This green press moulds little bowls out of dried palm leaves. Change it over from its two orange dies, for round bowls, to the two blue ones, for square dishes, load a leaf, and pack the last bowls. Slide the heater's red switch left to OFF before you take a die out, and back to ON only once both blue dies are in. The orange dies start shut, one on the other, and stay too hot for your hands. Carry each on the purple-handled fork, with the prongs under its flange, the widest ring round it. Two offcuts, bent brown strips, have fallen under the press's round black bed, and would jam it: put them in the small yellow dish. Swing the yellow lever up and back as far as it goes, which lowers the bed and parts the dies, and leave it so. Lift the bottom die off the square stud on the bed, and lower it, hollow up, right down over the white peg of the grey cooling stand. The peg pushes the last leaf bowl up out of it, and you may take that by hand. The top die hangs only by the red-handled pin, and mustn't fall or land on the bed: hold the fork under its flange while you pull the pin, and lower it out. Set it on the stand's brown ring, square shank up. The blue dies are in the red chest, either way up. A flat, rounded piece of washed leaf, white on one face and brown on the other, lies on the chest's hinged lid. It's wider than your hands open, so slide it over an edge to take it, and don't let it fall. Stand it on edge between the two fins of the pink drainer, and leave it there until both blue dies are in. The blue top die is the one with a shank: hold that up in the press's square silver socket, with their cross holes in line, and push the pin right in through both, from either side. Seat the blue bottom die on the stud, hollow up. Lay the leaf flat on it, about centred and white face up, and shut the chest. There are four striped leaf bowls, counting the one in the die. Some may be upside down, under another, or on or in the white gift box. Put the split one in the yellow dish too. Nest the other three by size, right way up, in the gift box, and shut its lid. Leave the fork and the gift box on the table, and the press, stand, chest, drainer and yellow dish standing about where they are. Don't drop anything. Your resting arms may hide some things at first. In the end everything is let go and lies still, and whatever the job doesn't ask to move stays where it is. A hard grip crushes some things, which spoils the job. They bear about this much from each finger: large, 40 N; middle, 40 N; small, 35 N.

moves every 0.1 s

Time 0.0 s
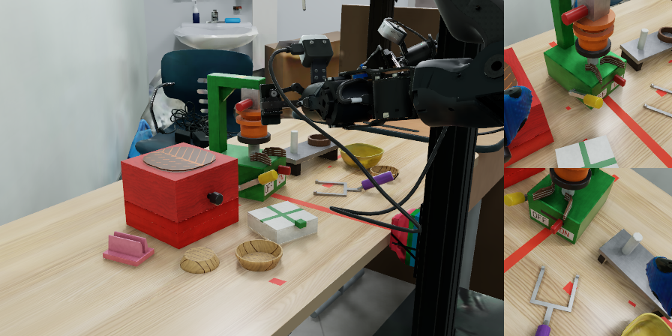C520 R546567539413548504495482598095e642537506 L512561483471523593596502529095e565534398

R492512500498505498460
R483524501496510497460
R478530500494512497460
R486519501497507498460
R486519501497507497460
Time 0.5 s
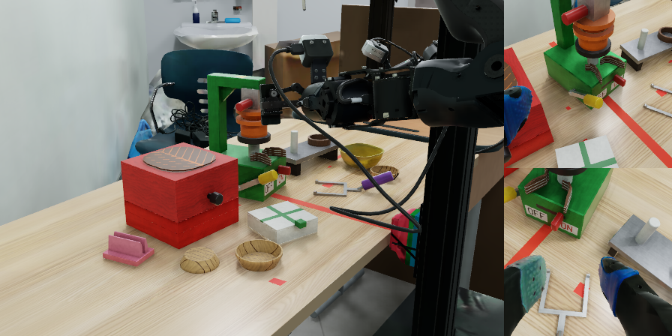C520 R540578538416553512507489599025e635544503 L512561483471523593596502529095e565534398

R482525502496511496468
R477530499494512496484
R486518500497507498500
R486518501497507498500
R483525502496511496500
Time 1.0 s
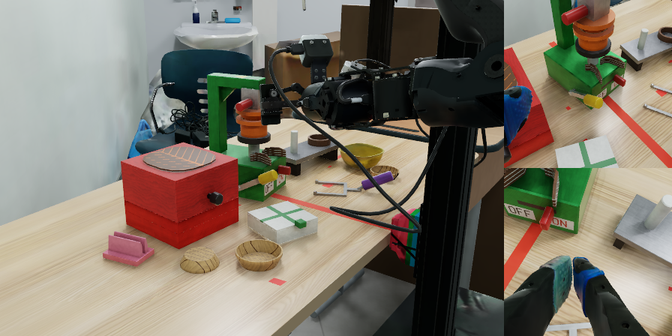C520 R532590538422559522523495597000e624550499 L512561483471523593596502529095e565534398

R478530499494512496500
R486518500497507498500e484506505
R486519501497507497500e484505509
R483525503497509496500
R477529501495511497500
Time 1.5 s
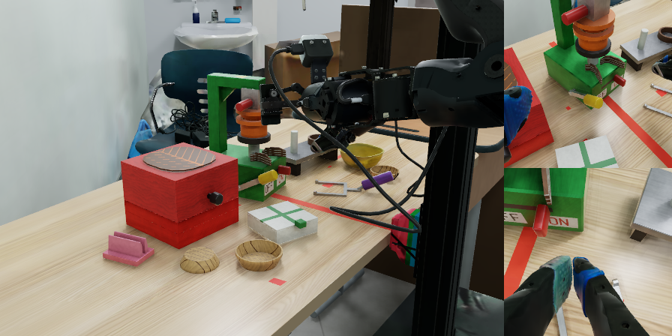C520 R524602538430565529538501592000e612554500 L512561483471523593596502529095e565534398

R485518500497507498500
R485517505499503498500e482503516
R480521511500503499500e475502523
R479523513501503498500
R484513500
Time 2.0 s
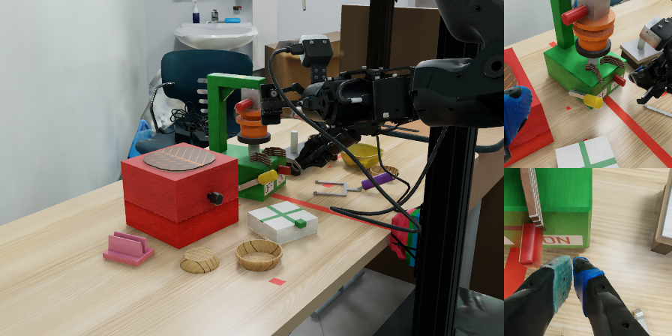C520 R516612540433567532544502590000e601555504 L512561483471523593596502529095e565534398

R487504485
R491499487e497500505
R493500489e498500508
R494499491501498500500
R494499491
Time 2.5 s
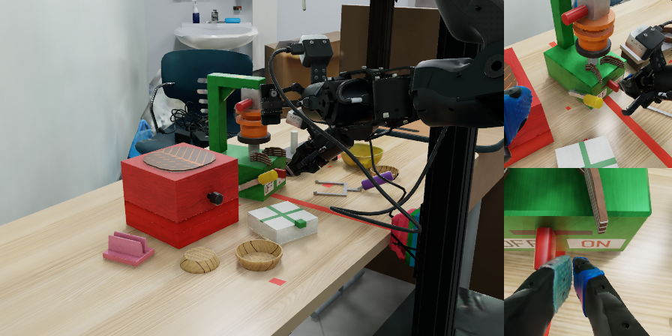C520 R512613534433567532545502590000e597555504 L512561483471523593596502529095e565534398

R496500495
R495500494
R496500494e497499508
R495499493e497499510
R495499495
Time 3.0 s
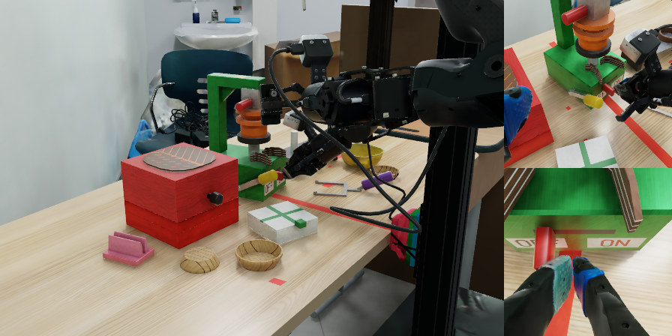C520 R510613531433567532545502589000e596555506 L512561483471523593596502529095e565534398

R495499494
R495499493
R496499493
R496499493e498499504
R495499493e498499504
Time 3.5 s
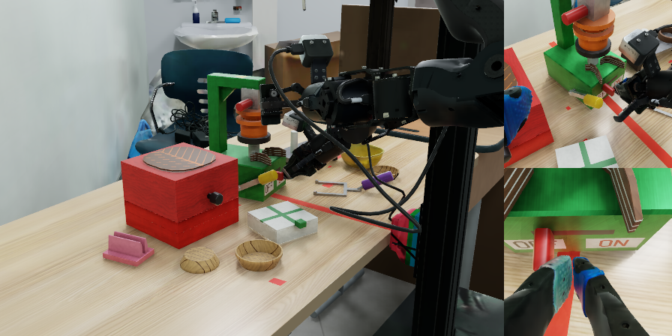C520 R510613531434567534547501588000e596554506 L512561483471523593596502529095e565534398

R495499493
R496499493
R496498493
R496498494
R496499494
R510488491
R525477488
R524468497499494499528
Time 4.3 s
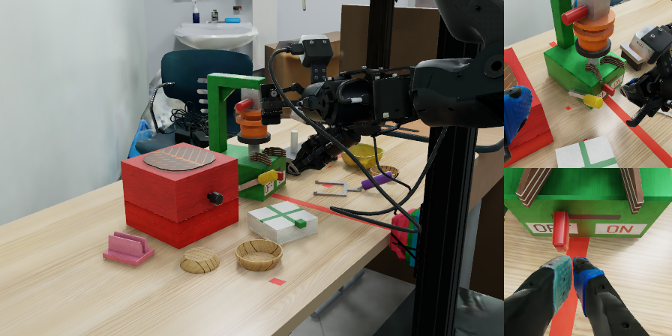C520 R515608526433569528542503591004e603554508 L512561483471523593596502529095e565534398

R516464513500491498528
R501462531501487500519
R493468536501485500500
R494480530502493500500
R498491515
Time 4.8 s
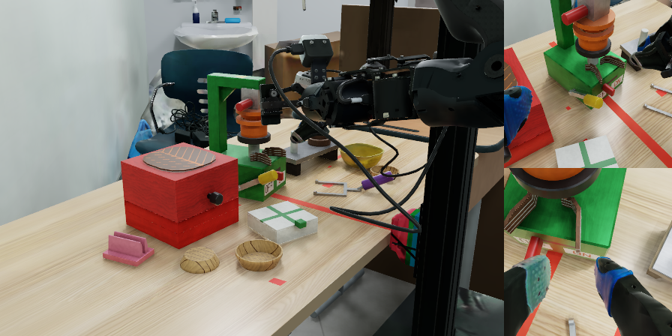C520 R515595536430569515523502597027e609551521 L512561483471523593596502529095e565534398

R502500503
R502500503
R501500503
R501500503
R501500502
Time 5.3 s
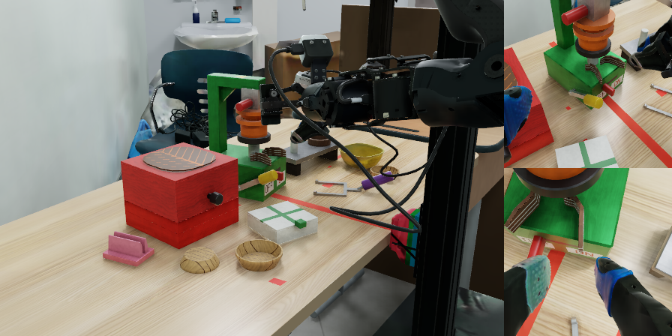C520 R515595536430570515523503597027e609551521 L512561483471523593596502529095e565534398

R501500502
R501500502
hold
hold
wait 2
R492508502
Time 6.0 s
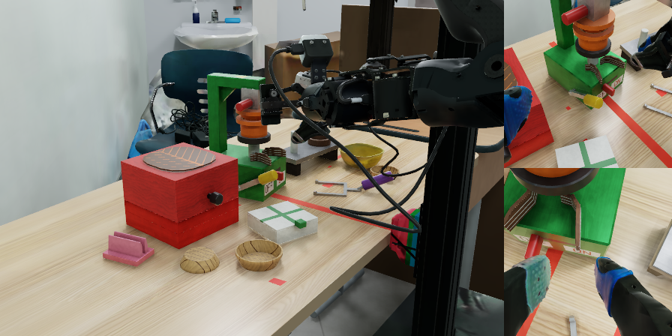C520 R515595536430570515524503597027e609551521 L512561483471523593596502529095e565534398

R484515503
R482516503
R484513502500501500500
R489509503
R492506500
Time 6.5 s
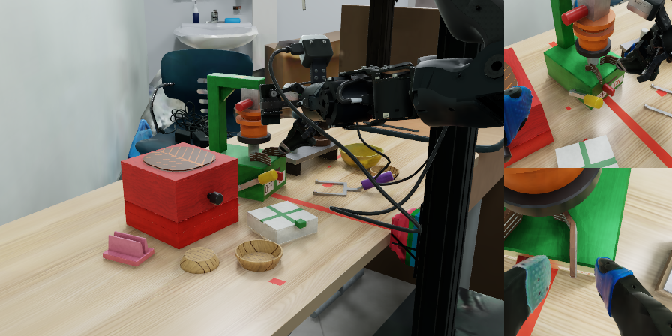C520 R509601538431570517526503597027e601552520 L512561483471523593596502529095e565534398

R494503500
R495502499
R497500498500499501473
R498500498500499501473
R498500498500499500487
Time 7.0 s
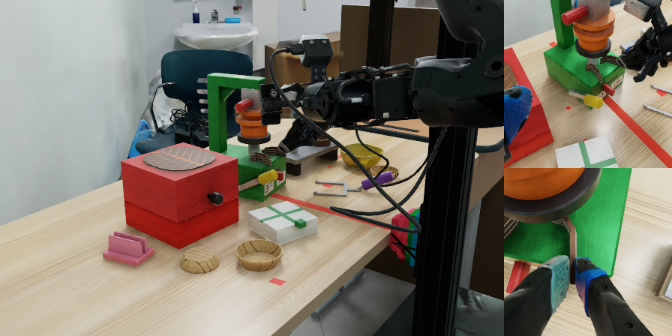C520 R508602539431570517526502597002e600552520 L512561483471523593596502529095e565534398

R498500499
R498500499
hold
R500497500
R501494501500501500499
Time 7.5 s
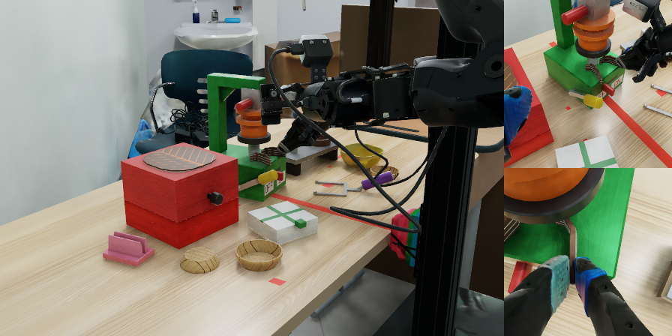C520 R508602538431570516525503597002e600552520 L512561483471523593596502529095e565534398

R516494498
R529494495
R528500497
R526498504499504498499
R530495511498508498499
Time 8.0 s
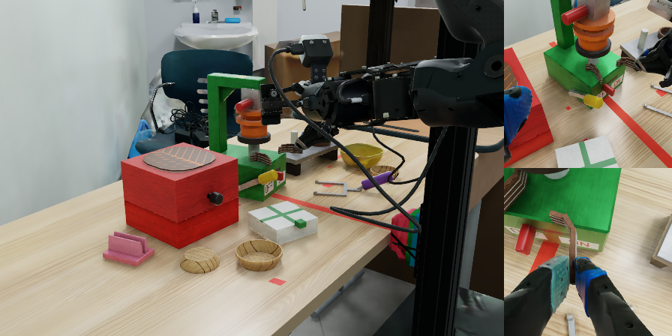C520 R517600537431571517526503596002e609552520 L512561483471523593596502529095e565534398

R529496512499508498499
R527498516498508497499
R527498523497511496499
R525498527498512496499
R525498524498511496499
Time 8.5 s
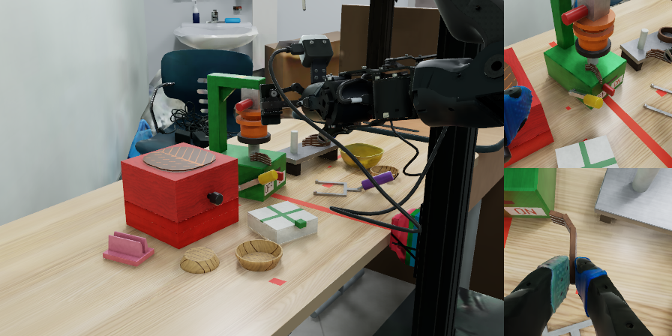C520 R532599547440576526544505590002e618549520 L512561483471523593596502529095e565534398

R527498526497512496499
R525498525498511496499
R524498525498511496499
R526500525497511496499
R525500525498511496499
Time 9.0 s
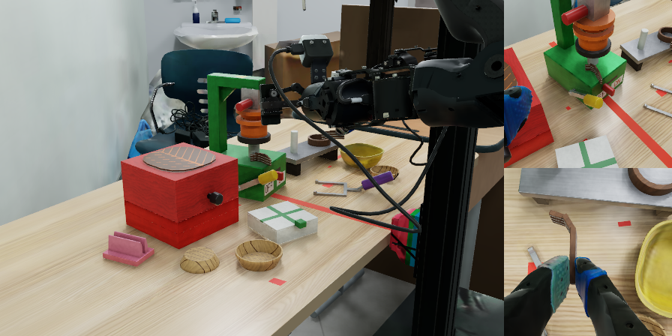C520 R544599559451581532561505579002e623547522 L512561483471523593596502529095e565534398

R525504524498511495499e505499498
R526509523498511495499e503500497
R525510522498511496499
R517508513498507497499
R513508512498506498499
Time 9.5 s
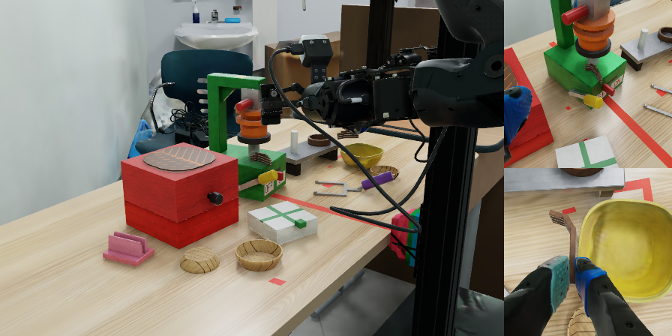C520 R554602568461584536572504569002e624547521 L512561483471523593596502529095e565534398

R512509511498505498499
R512508512499505498499
R508506510499504499499
R506504509500504500499
R505503508500503500499
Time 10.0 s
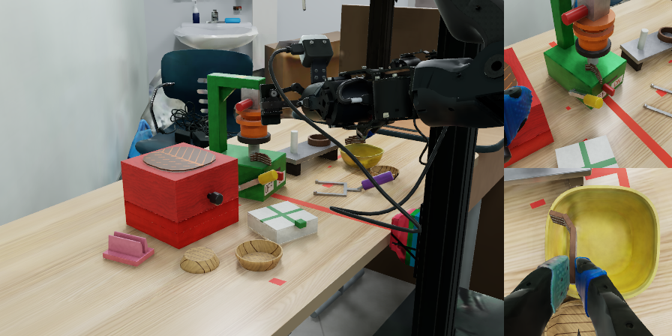C520 R559606571466586537577503564002e623547522 L512561483471523593596502529095e565534398

R505503507500503499499
R505503507
R505503507500503500499
R504502506
R501500503
